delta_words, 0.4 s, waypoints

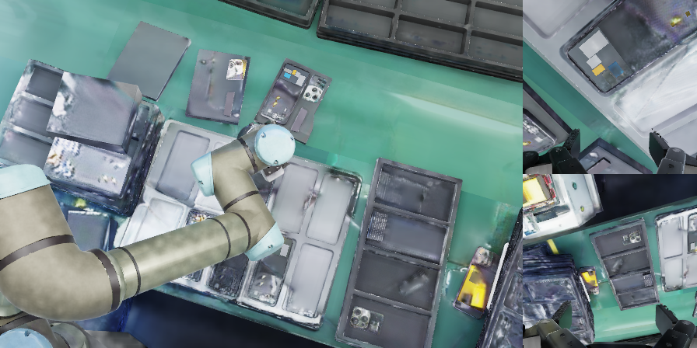R 249 961 -79, 27 88 38, -83 1 56, 88. L -44 1320 451, -23 91 34, -84 -1 -54, 73. Camera 1383, 0 96 27, 100 0 0

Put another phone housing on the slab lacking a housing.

L right 20 down 7 near 61 tipnear 17 cw 36 tipright 4 open 1
